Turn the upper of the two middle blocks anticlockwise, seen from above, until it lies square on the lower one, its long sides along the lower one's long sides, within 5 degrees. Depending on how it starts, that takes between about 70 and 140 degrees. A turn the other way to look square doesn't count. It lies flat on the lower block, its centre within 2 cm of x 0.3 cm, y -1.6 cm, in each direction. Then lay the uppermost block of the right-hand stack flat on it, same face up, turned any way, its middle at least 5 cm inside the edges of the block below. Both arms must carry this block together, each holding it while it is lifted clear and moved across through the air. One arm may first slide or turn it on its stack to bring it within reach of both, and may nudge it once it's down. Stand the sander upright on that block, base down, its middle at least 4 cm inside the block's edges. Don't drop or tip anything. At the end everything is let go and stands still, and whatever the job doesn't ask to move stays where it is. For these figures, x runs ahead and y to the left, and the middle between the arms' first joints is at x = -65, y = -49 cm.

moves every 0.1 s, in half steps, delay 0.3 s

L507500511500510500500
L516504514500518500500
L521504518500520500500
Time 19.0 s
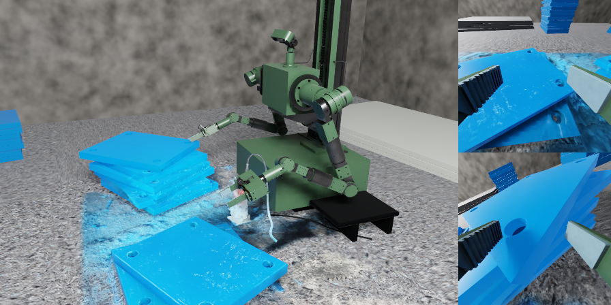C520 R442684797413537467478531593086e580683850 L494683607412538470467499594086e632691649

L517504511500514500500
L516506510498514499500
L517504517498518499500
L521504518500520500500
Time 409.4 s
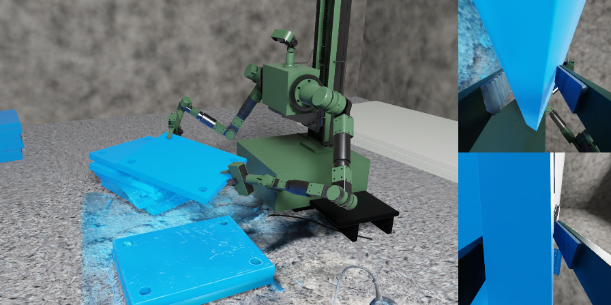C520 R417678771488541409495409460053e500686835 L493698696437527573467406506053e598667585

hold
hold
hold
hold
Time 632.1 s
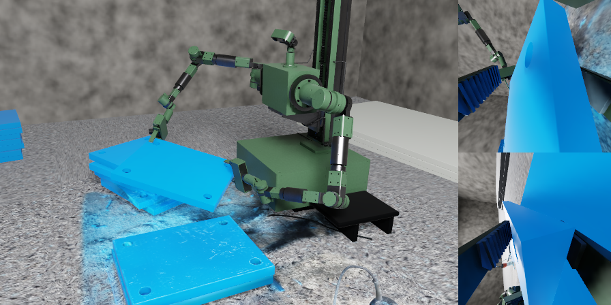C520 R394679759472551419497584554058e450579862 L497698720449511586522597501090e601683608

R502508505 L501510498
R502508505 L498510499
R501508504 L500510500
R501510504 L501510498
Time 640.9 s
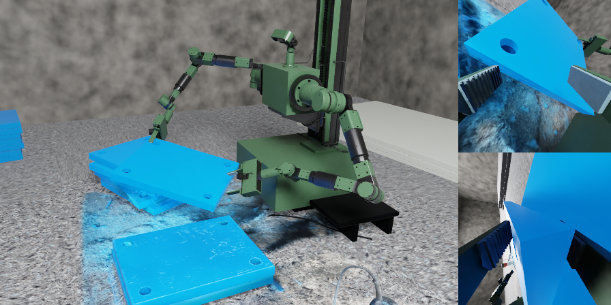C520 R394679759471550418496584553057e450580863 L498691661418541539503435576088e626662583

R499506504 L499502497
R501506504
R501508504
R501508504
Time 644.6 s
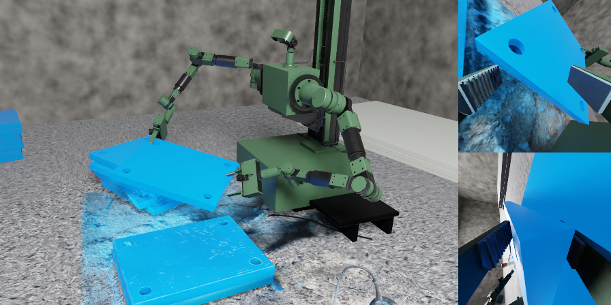C520 R394679759471550418496585553057e450580863 L496692657416542534491427568088e617654574

R501508504 L491512484515484495500
R501508504 L490510486515484495500
R498508506 L488510481517482494500
R498508506 L493510485513486494500
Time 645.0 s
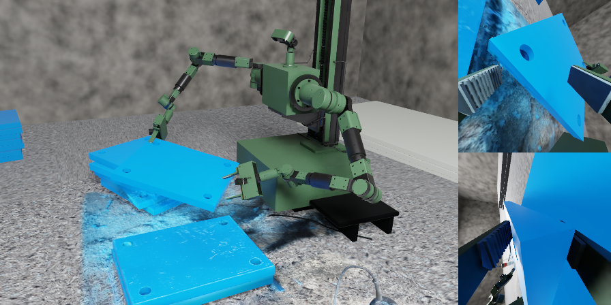C520 R394679759471550418496584553057e450580863 L494694654414542528480421558088e619658578

R501506504 L492512486513486494500
R502508505 L487512484517482494500
R501508504 L488510487515484495500
R499506504 L490512492512486496500
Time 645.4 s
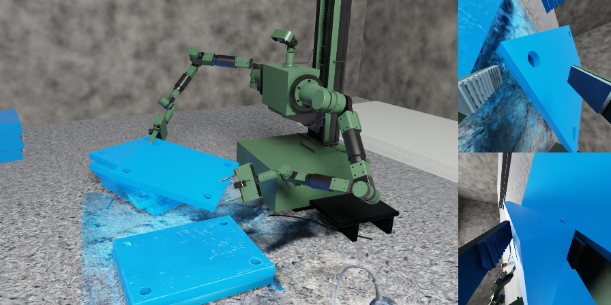C520 R394679759471550418496585553057e450580863 L492696650413543522471417547088e620661581

R501508504 L488512493512486496500
R501508504 L487512495513488494500
R499506504 L489510494510490495500
R498508506 L491508495508490496500
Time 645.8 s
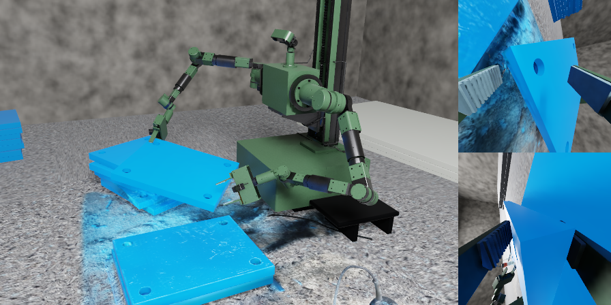C520 R394679759471550418496584553057e450580863 L489698648412544517463414535088e620665585

R501508504 L492508497508490496500
R501508504 L492508497508492496500
R501508504 L492508497508492496500
R501506504 L492506497507492498500
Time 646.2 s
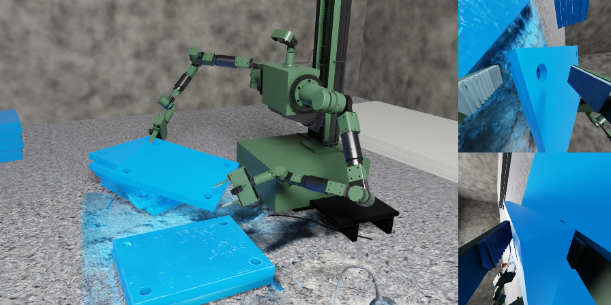C520 R394679759471550418496585553057e450580863 L487700647412546513458413526088e618668587

R501506504 L494506498507494498500
R498508506 L496506499505496498500
R498508506 L494504498503496497500
R501508504 L494506498505494498500
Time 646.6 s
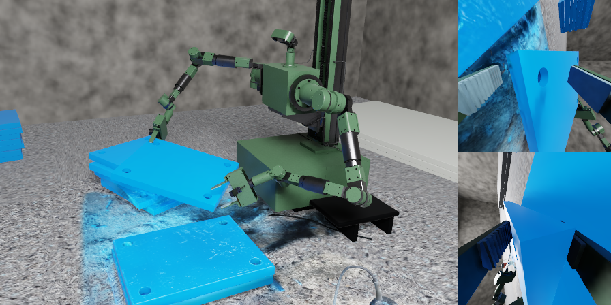C520 R394679759471550418496584553057e450580863 L485701646412547511456413519088e617670590

R501508504 L494506498507494498500
R501508504 L494506498505494498500
R501508504 L494506498505494498500
R501506504 L494506498505494498500
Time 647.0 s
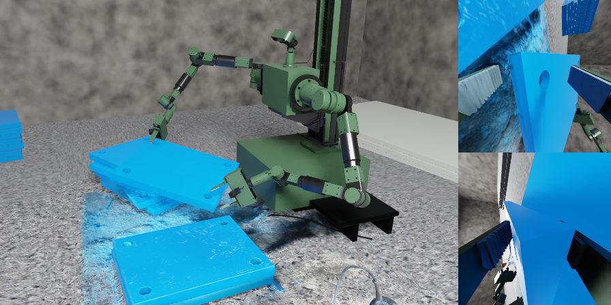C520 R394679759471550418496584553057e450580863 L484702646413548510453413514088e616671591

R501506504 L492506497505494498500
R500508506 L492506497507494498500
R500508506 L496504499e503510514
R499506504 Le505508510
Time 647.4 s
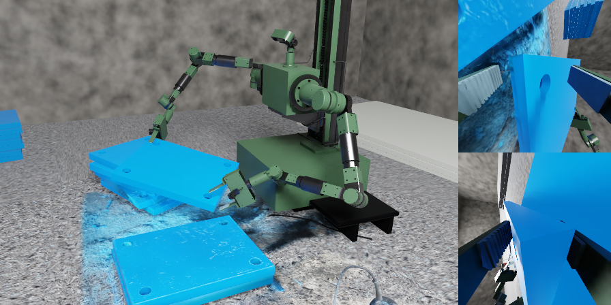C520 R394679759471550418496584553057e450580863 L483704645413550507451413508088e616673593

R499506504
R500508506
R501508504
R501508504
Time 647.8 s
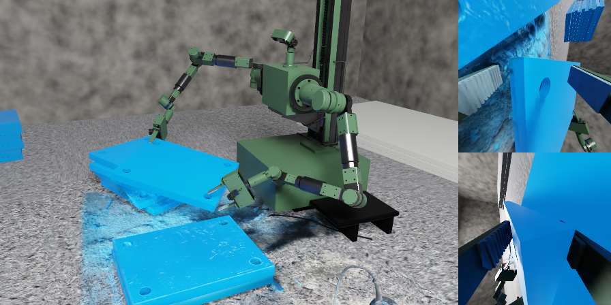C520 R394679759471550418496584553057e450580863 L482704644413550506451413506088e615675595

R501508504
R499508504
R498508506
R500506506
R501506504
R501508504
R501508504
R501508504 L498500499
R501508504 L496502501498498499500
R500508506 L491504501497496501500
R498506506 L487508500497496501500
R499508504 L485510501497494501500
R501508504 L483510500498494499500
R501508504 L485508501498496499500
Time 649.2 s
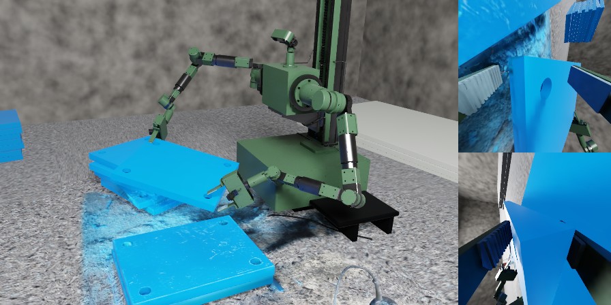C520 R394679759471550418496584553057e450580863 L481705645413550505450413506088e614676597

R501506504 L487506500497496501500e494516523
R500506506 L487506500497496501500e495516526
R498508506 L489508502498496499500
R499508504 L489506500
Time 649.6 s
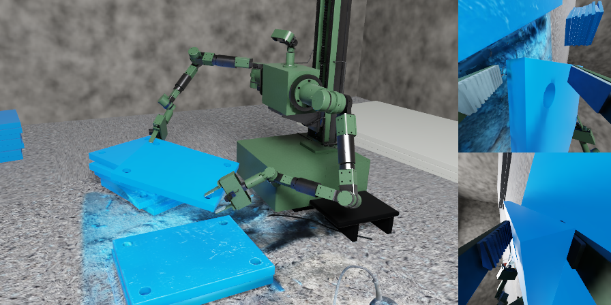C520 R394679759471550418496585553057e450580863 L478707645413550501450413505088e612678600

R501508504 L494502500
R501508504 L494504500499498502500
R501508504 L491504501497496501500
R500508506 L491504501
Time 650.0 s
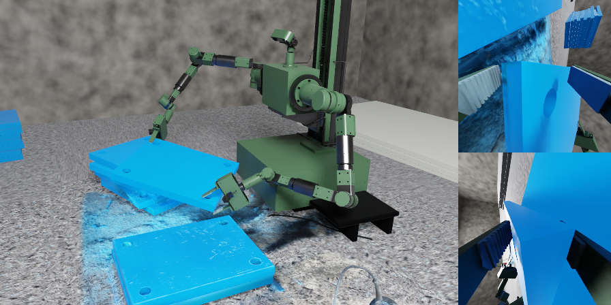C520 R394679759471550418496584553057e450580863 L476708644413550498450413505088e611681604

R500506506 L491504501
R501508504 L494504500500498500500
R499508504 L494504500498496499500e496510518
R501508504 L491504501
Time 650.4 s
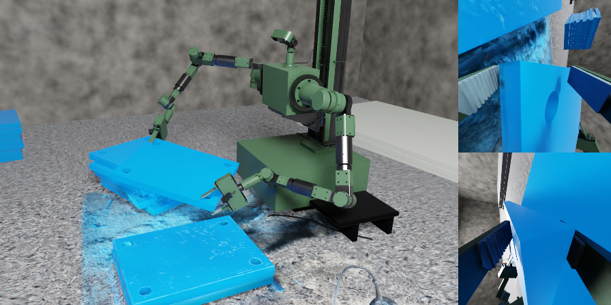C520 R394679759471550418496584553057e450580863 L475709645413550496450413505088e610682606

R501506504 L491504501499498502500
R500508506 L492504499499496502500
R500508506 L494504500
R501506504 L494504500
